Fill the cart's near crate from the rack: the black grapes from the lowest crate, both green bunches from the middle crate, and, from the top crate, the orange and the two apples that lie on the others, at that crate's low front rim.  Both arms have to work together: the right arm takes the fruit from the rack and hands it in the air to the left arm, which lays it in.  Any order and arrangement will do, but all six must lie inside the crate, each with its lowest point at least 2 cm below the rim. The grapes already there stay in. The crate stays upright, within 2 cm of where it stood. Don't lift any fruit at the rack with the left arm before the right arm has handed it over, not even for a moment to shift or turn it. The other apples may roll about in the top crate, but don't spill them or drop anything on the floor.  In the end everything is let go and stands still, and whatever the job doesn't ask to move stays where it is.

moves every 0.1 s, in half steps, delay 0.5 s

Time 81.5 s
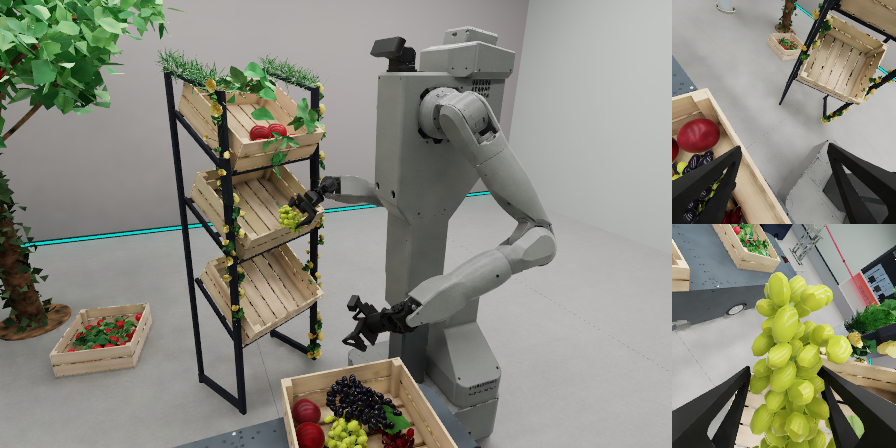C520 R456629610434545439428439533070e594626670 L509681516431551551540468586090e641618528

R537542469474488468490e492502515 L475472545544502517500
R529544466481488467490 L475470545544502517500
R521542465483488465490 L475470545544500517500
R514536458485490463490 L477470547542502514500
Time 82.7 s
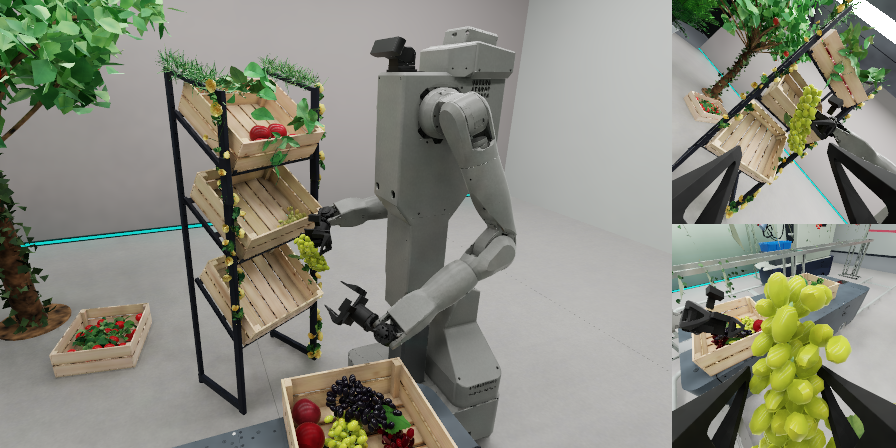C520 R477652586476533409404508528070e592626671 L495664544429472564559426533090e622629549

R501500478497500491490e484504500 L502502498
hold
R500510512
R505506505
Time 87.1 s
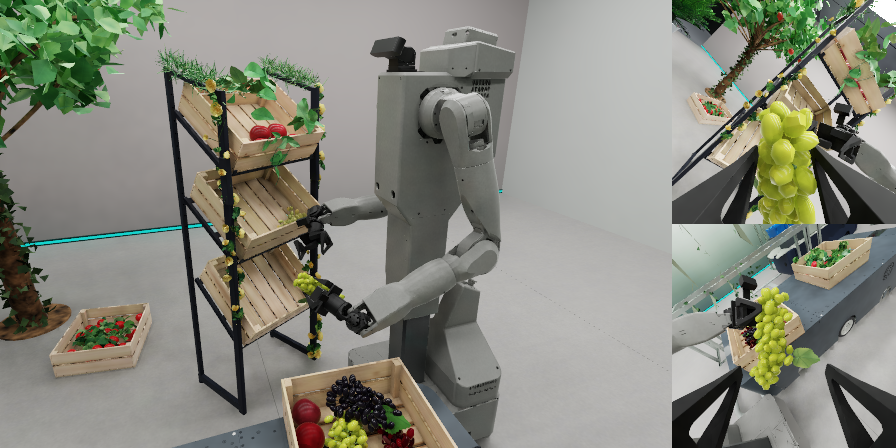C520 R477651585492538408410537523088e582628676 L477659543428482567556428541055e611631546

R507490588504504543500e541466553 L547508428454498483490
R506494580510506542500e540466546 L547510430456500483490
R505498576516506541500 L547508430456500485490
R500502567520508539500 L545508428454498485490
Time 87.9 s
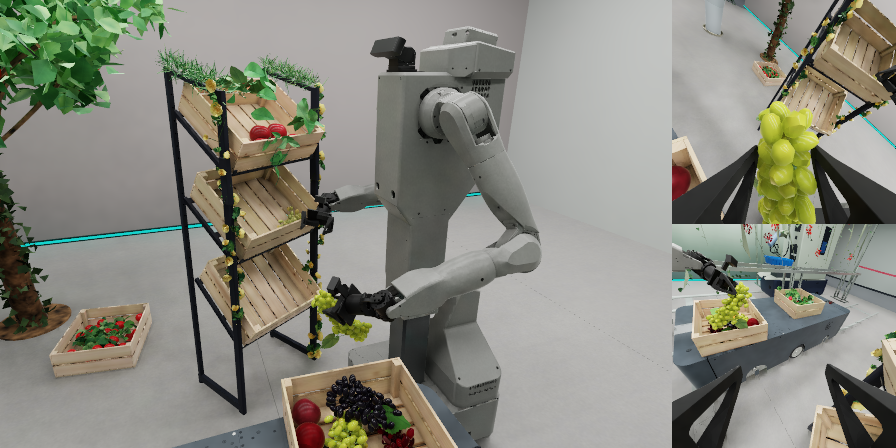C520 R475641621471525408405482525088e596618694 L494661517428537559541455579055e632621525

R481502536536516519500 L547508428454498483490
R476498537536518514500 L545506428454498483490
R476498539537520508500e514504472 L545506426456498483490
R478490541538524502500e509508469 L545506426456498483490
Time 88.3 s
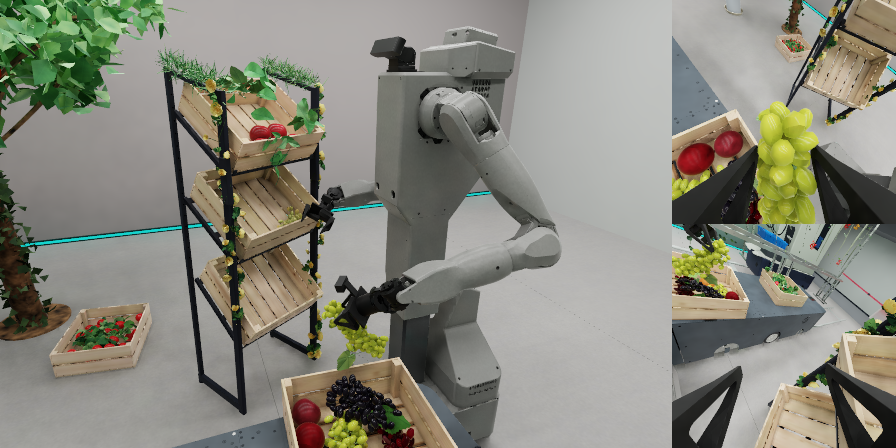C520 R473642633459533415414454524088e602614698 L502663503433560542536476590055e640614516

R476486541537526497500 L544504424454498485490
R477482545533526493500 L545504426454498485490
R475478549532528491500 L545504426454498483490
R474474555530530488500 L538532433454498483490e506474473
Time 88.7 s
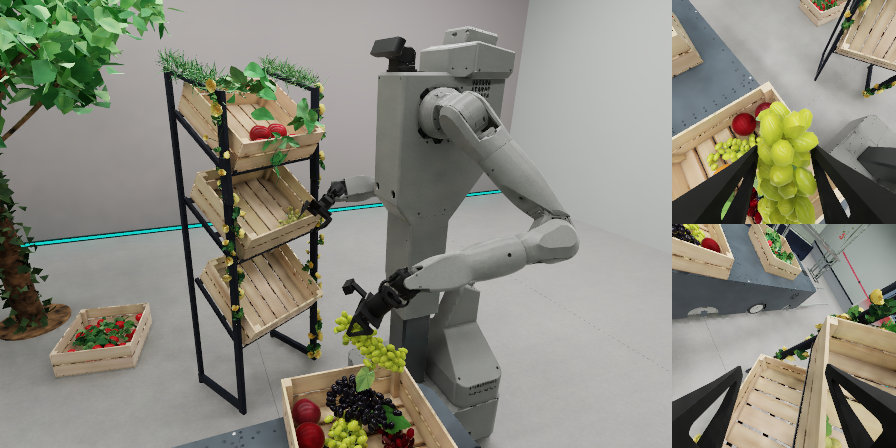C520 R469643640447546429423439519088e606613697 L509664491439576522533498594055e646607510

R473470561527530484500 L527558439456498483490
R470470568523530481500 L512600463464500486490
R463468573521532481500 L497622465467498489490
R459468583519534481500 L489576478482496495490
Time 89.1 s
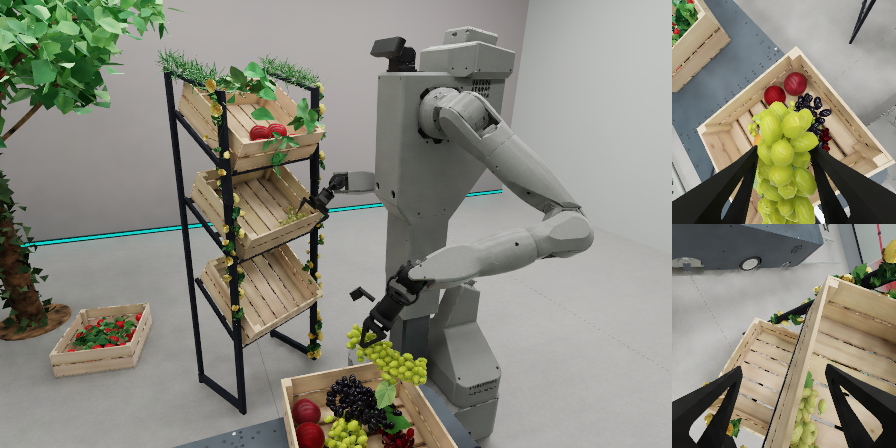C520 R465642651438566458424437515088e606614693 L519665475448585493532526591055e651600504

R457472585517534480500 L488520488494496501490
R467480556512520490500 L486484486495498505490
R481490521504506499500 L496490485e501504506
R496498501 L501498492
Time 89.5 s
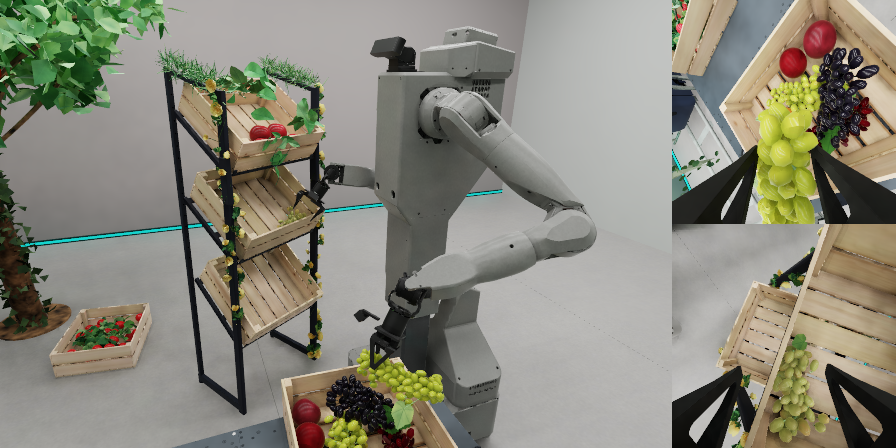C520 R462638664442580484419446522088e597618695 L525680467458585469536547580055e650599501

R505506495 L499498494
R505506497
R502504498
hold
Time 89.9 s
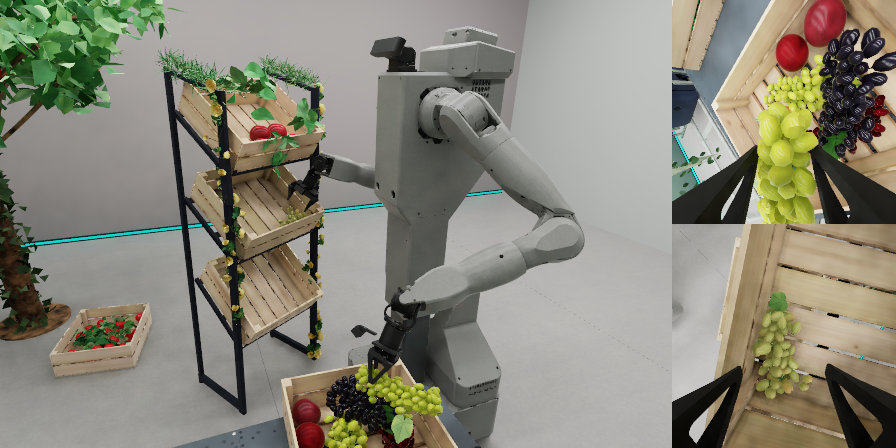C520 R455633678449586504419451532088e582620702 L524687466460585465535549579055e646604504

hold
hold
hold
R498518514501504496500 L493520493496500499490
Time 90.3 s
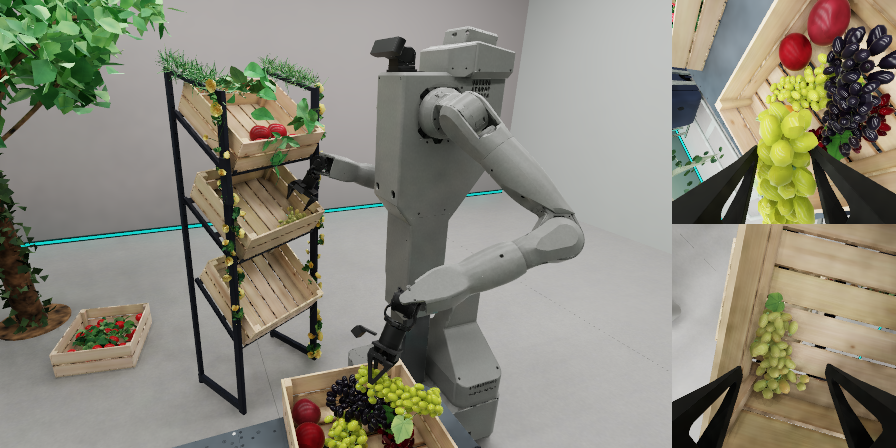C520 R454633678449586503419451532088e582620702 L523687465460584464535550579055e646604504

R496534530503510492500 L486538488492500501490
R493556549504516486500 L473562478489500504490
R489566561504520484500e483514479 L467576475487498506490
R483564558506518489500e480518473 L467578475487496504490
R477558543503516492500 L467572479489496504490
R481552519501508496500 L474558482493498503490
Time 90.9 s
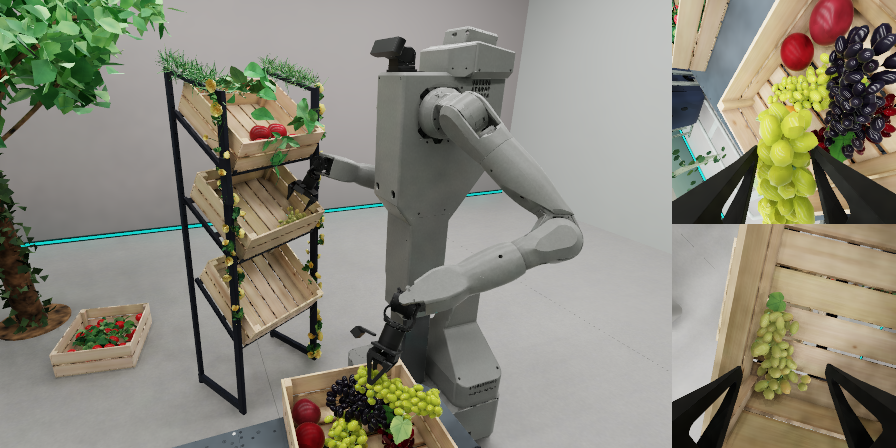C520 R455635678451587504418452532088e582620701 L523688464459583462536553577055e644605505

R480542513 L480548487
R481536505 L486540488
R482536501e487514468 L488538488
R488522502500500500464e490514470 L491520491500500500518
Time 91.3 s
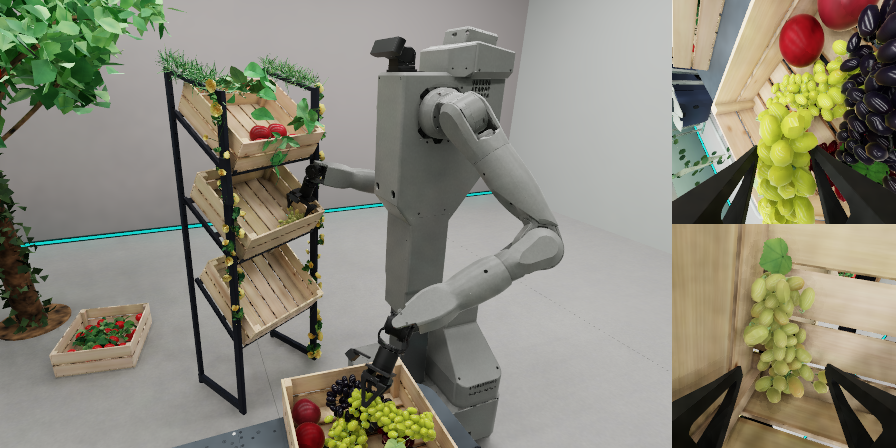C520 R454648690460591512418459541088e580622699 L519704460458578455534560572055e636613510

R494508497498502500464 L494506497500500500518
R500502498498502498476 L498498500500500500514
R498500500498500500482
R500500500500500500483
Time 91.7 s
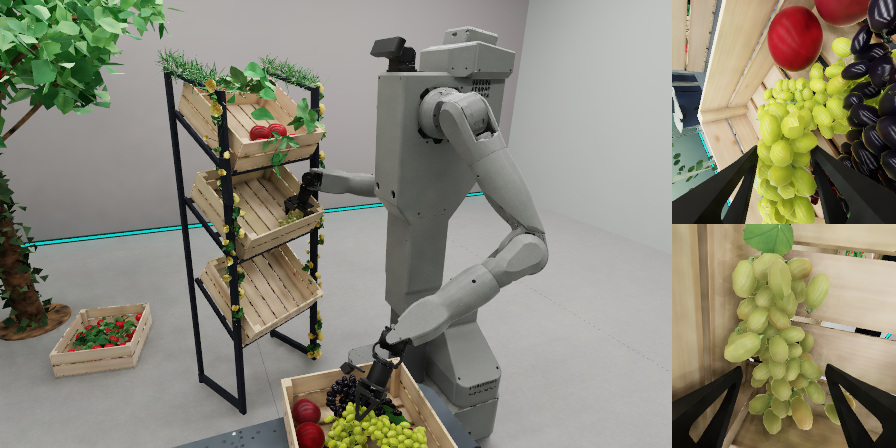C520 R451656692462591513419460542088e578624696 L515714458457577453533562571055e629618513

R500500498500500500484
R498500500500500500484
hold
hold
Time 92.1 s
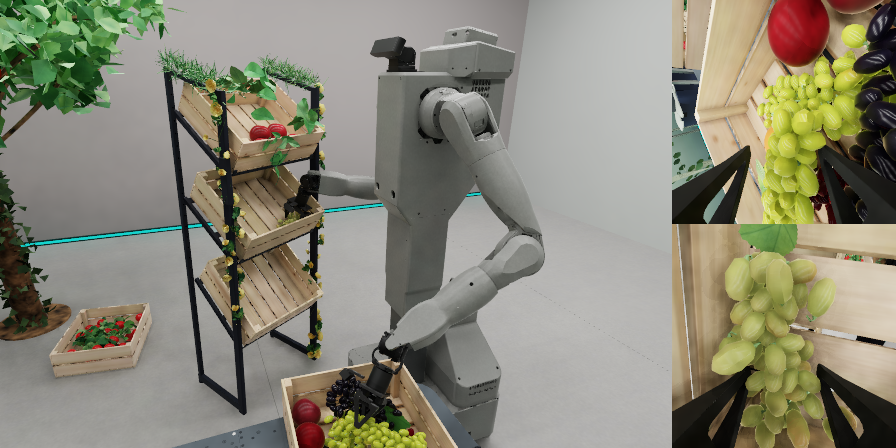C520 R449657692461591513419459542069e576625692 L515715456457577452533562571071e627618513

hold
R506488499 L507478505
R511474496 L510454512
R520454487 L515422524
R525440483 L531410521502500500500
R520428477502498510490 L528414541516504504519
R508420473507496523490e531500480 L521426560527506510519
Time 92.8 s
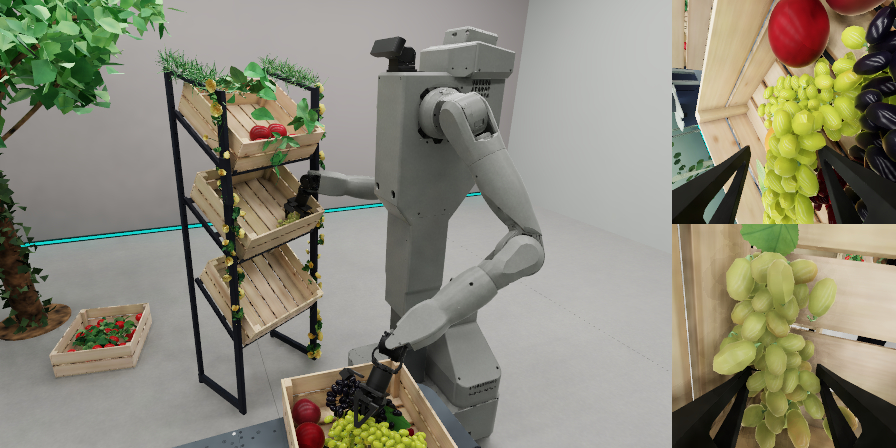C520 R449657692461591513419459542068e577625693 L514715457457577452533562571071e628618513

R504418462506492529490e538502465 L510452568536508514511
R503426450500490530490 L503472571540508516500
R505436442496488530490 L500482567542508516500
R507442438494486527490 L500482567542508516500
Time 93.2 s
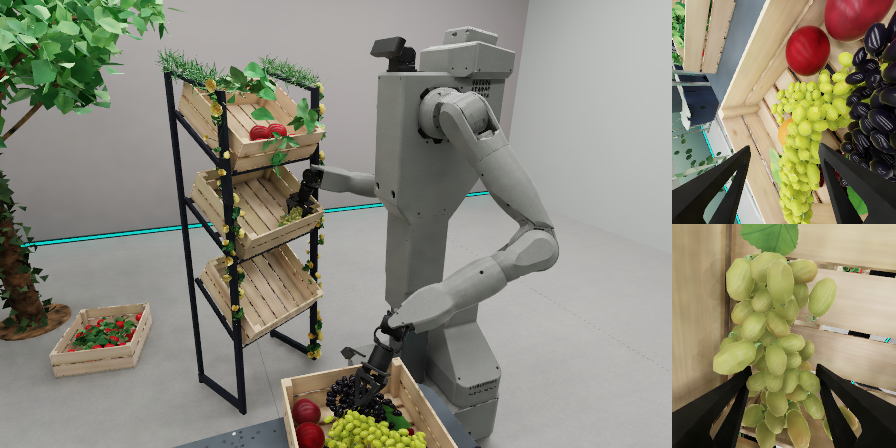C520 R452651689462592512419461543068e578625693 L515701460455576453531563571071e635614511

R515456429490484525490 L496478566542506516500
R515466425488482525490 L496482570542506516500
R522482422485480520490 L496480568544506517500
R524490419482480515490 L496480566544508517500
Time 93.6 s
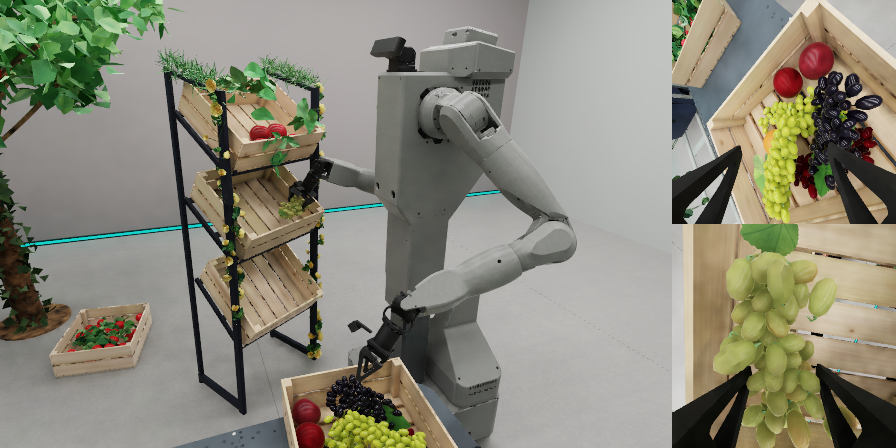C520 R453636683446583513425445538068e584625689 L517689473446580473530548583089e645608511

R524496419478480513490 L496480564542506518500
R524502419476480511490e543480496 L495480562542506518500
R526510421475478506490e535480507 L496480566542506516500
R528518423473476504490 L497484562542506516500
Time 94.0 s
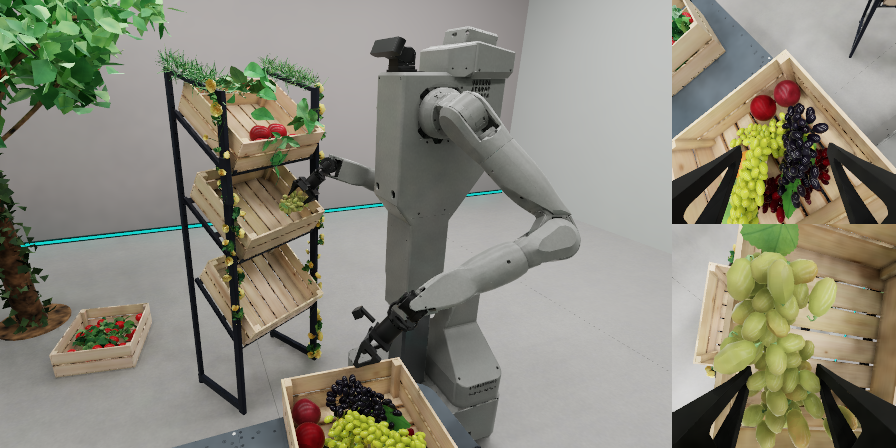C520 R454626668429571499433433533068e594623683 L515684486435576503530523593089e649607514

R525520427472478500490 L495480562542506518500
R527526427470478496490e513490510 L495480560542506516500
R528528423469478491490e504494515 L493480560542506516500
R527530429471478490490 L489476559542506518500
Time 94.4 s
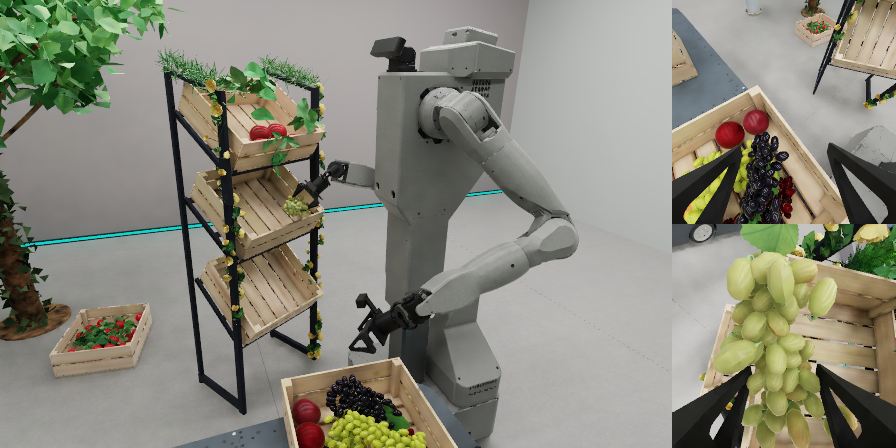C520 R459626650426563477434434534068e603621678 L513678500426561528535499594089e650609518

R528532433472480486490 L489478561542506518500
R526530431470482483490 L491478563544506517500
R529532429471482479490e483508506 L489478561544504517500
R523530431473484478490e474512508 L489478561542504518500
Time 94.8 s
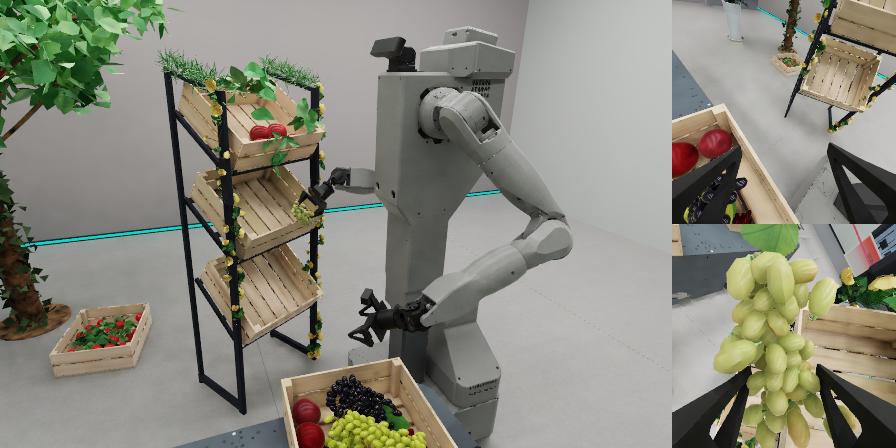C520 R464631635432556453427442536068e607618678 L513673513422541548541476588089e649612524

R522532433478484474490 L489478561542506518500
R520532434480484473490 L489478561544506519500
R519530430480486469490 L487476559544506519500
R519530426483488467490 L487476561542504518500
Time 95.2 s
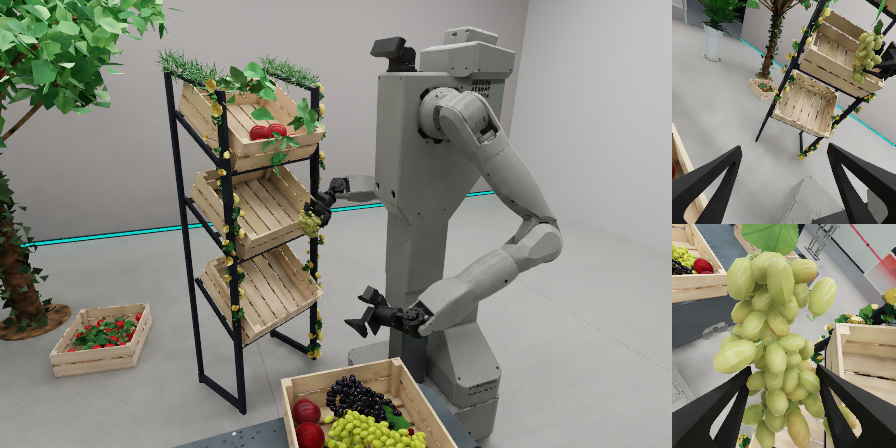C520 R471638621447552433416459535068e606619678 L511668525422515561550457575089e646616530

R517530426487490466490e458520486 L459466571538504516500
R520530422487490466490e455520487 L432454579536504516500
R522530420491488464490 L444464552523504509500
R519532424493490463490 L471480516509500505500
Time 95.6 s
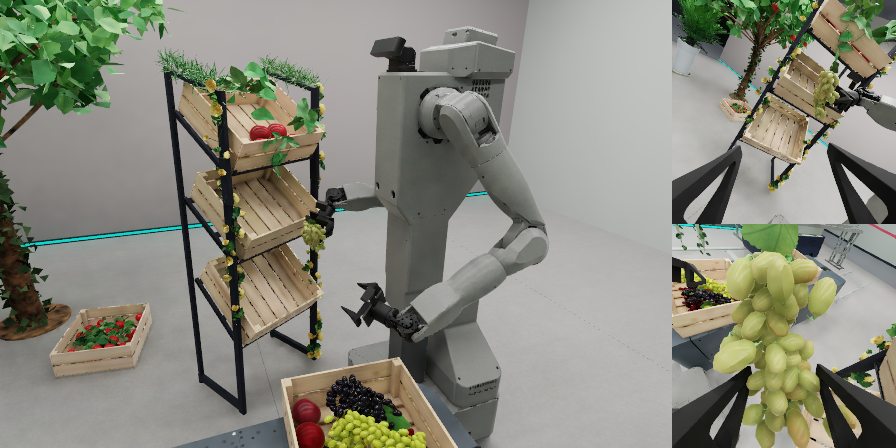C520 R477646608465549420406482530068e601621677 L510663538425486565560444557089e640621538

R518530418495494463490 L497498493
R522526410495494463490 L505506491
R515510440495496477490e472510482 L506508499
R499496478497498493490e481506503 L504506501
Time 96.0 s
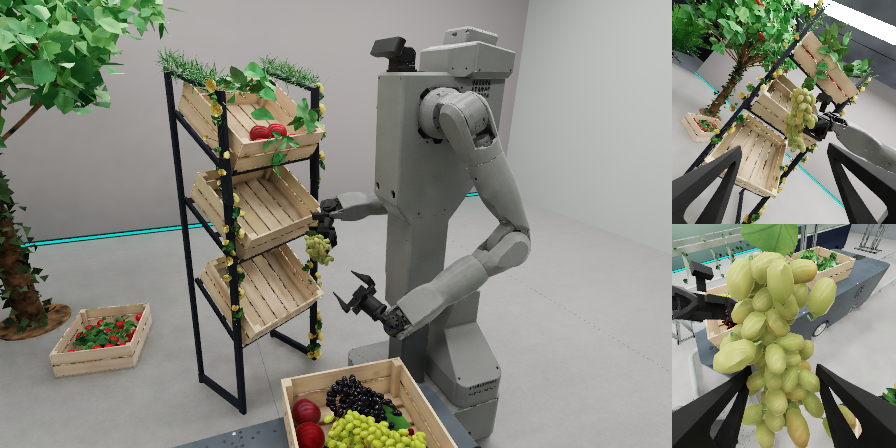C520 R482652594482547414403507524068e595625673 L505659550429465561566438542089e633625547

R491494505
R490500511
R498498502
R498496500
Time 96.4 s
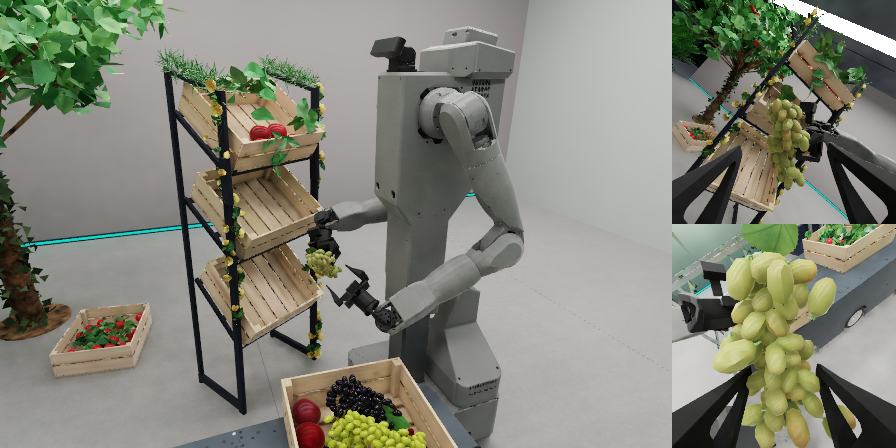C520 R488660579500548412408533518068e588628666 L500654552431460560569439539089e629627550

R498496500
hold
hold
hold
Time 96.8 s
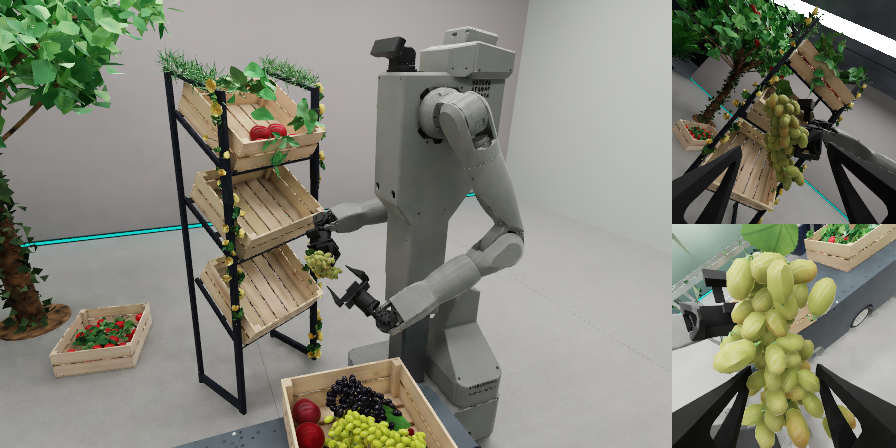C520 R488660576502547412409537518068e586629666 L500655552430460560569439539089e629627550

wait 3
L483492516500502498500
L467486531501502496500
L448478551503502494500
L437468559503502494500
L437462557
L445464546
L452472537
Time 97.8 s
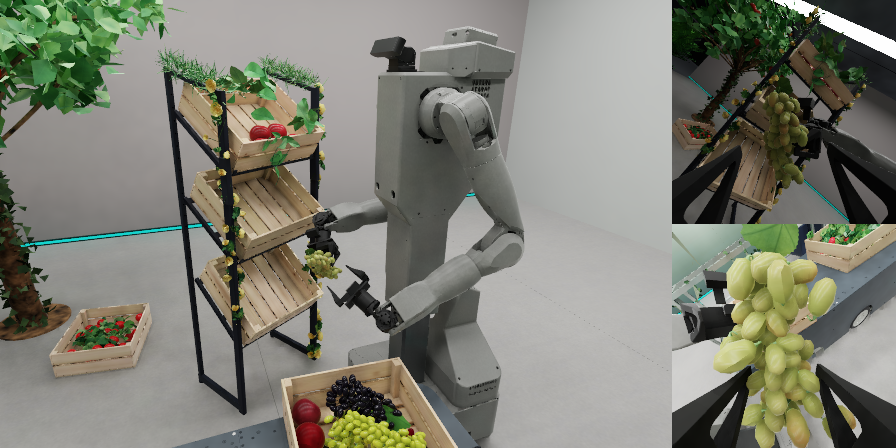C520 R488660576502547412409537517068e586629666 L500655553431460560569438538089e630627550

L455474532
L471480520500500502460
L484488510500500502460
L493496503500500500468
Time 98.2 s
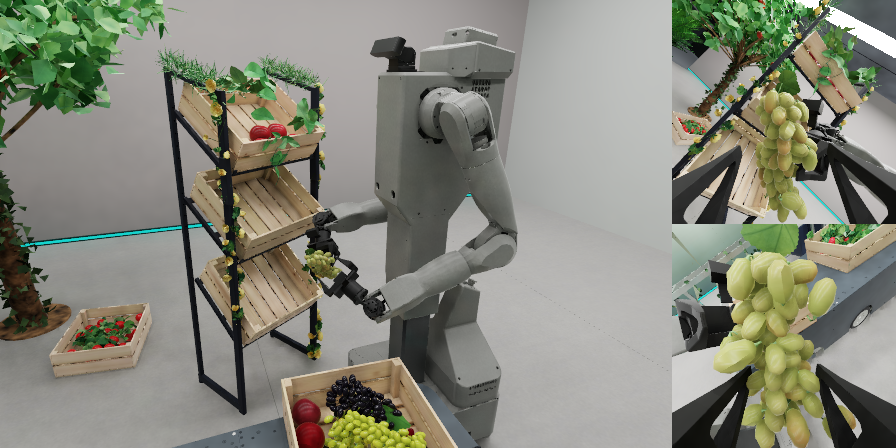C520 R488660576502547412409537517068e586629666 L490651564430462560566434535089e625628554

L494498499500498500485
L496498499500498502486
L496498499500498502486
L496496499
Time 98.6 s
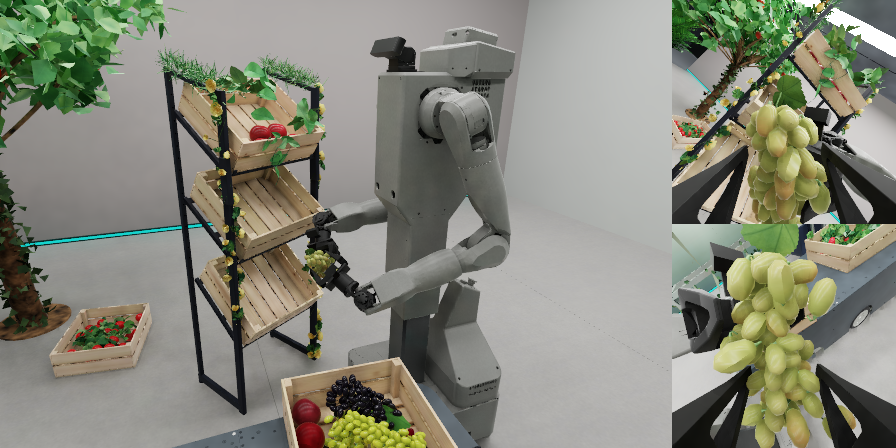C520 R488660576502547412409537517068e586629666 L484648569430462560566434536076e621630557

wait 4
R502500500500500500523
R502500500500500500523
R502500500500500500518
R496502499
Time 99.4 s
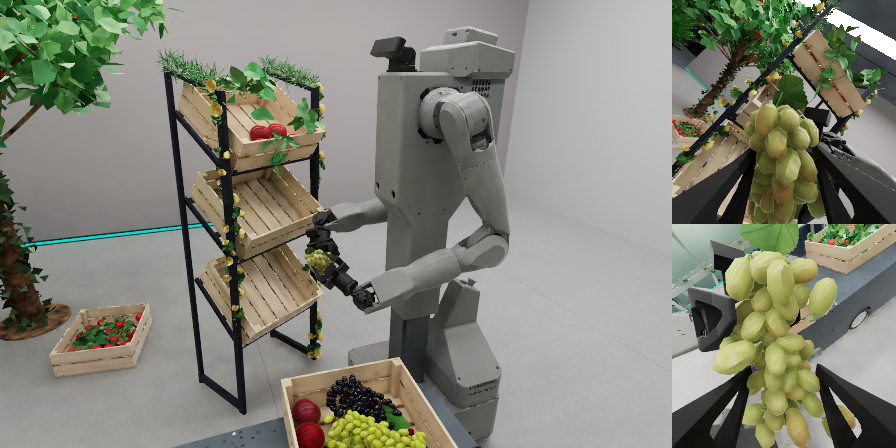C520 R487660576502547412408536517068e586629666 L483647570430462561566434534058e621630557

R494492525e498498530 L510514475
R495478548e499494544 L518530446
R494464580 L528546409491502495490
R495464600 L532556383481500491490
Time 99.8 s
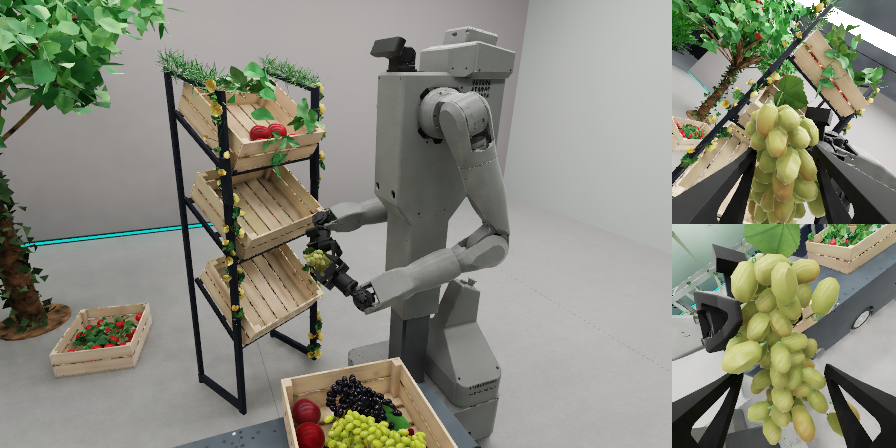C520 R488659576503546411409537517087e586629667 L483647569430462560566435537058e621630557

R501460601 L526542379468502487490
R502456597 L519526390458502484490
R501476561 L513516397456504485490
R502496525 L515514399456504485490
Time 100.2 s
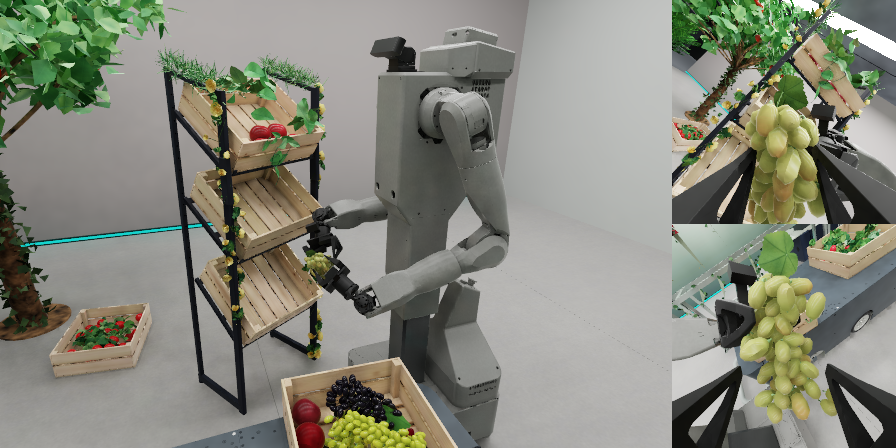C520 R488655577503544410408537516089e585629669 L484648566430460560567435535058e620630556

R504504499 L515520397456502483490
R500502498 L514516395456500483490
R498502502 L516516395456502483490
L515518397456504483490
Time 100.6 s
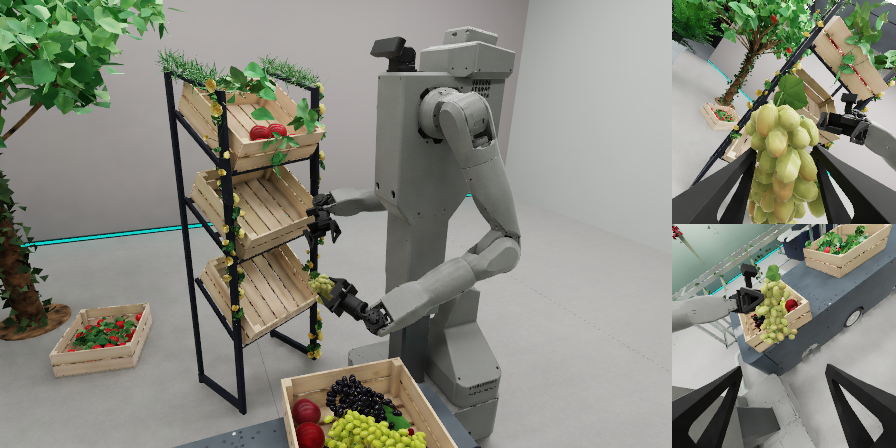C520 R486646599502546411408536517089e587626681 L489659542426483566560438551058e624627539

L516518395456502483490
L512514391456500483490
L514514393456502483490
L514514395456502483490
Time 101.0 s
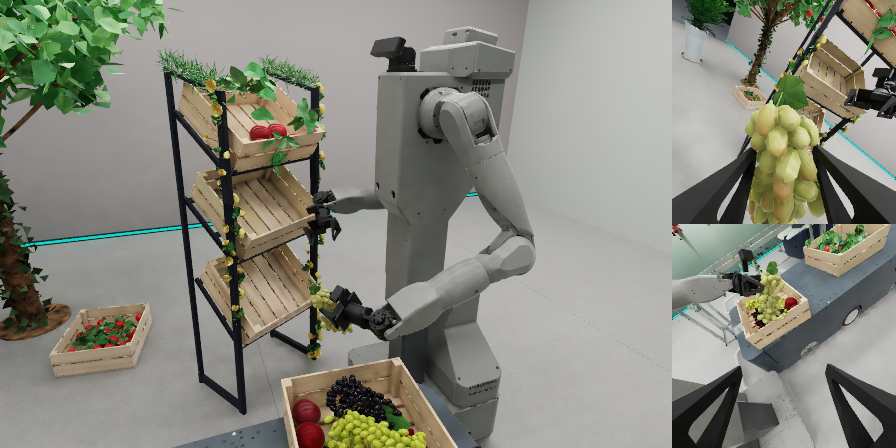C520 R487646600502547412408536517089e587625684 L491662524426507567554447566058e627623526

L512514393456502483490
L512516391456502483490
L512516391456500483490
L513514389456500483490
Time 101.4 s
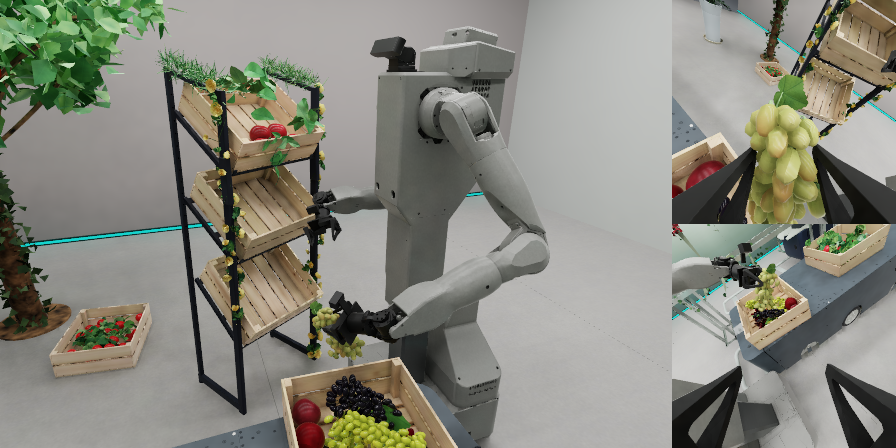C520 R487646600502547412408536517089e588625684 L494668503430538560549465580058e628616510

L516518393456500481490
L514516391456500481490
L511512388456500483490
L511512386456500483490
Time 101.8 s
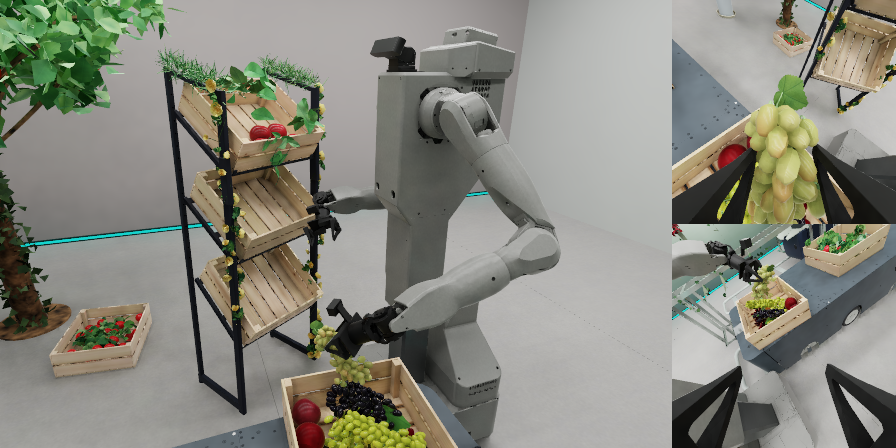C520 R487646600502547412408536517089e588625684 L496671483436562545547485587058e628609498

L513512385456500483490
L513512387456500483490
L507538398456500483490
L503562413458500486490
